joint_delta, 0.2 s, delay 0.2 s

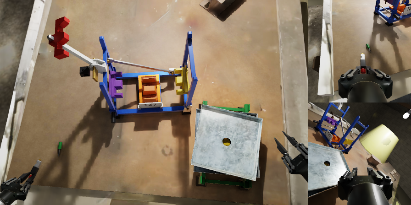R joints -91 -29 -14 120 21 37 45, 388 -331 222, 82 49 -30, 55 -53 64, 31. L joints -13 42 99 -111 -54 2 21, 215 505 60, 62 -16 -76, -26 -97 0, 18. Camera 156 56 1149, 32 3 -95, 8 -100 0

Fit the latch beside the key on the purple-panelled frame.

R500500500500500500500499 L482514426341410647366482
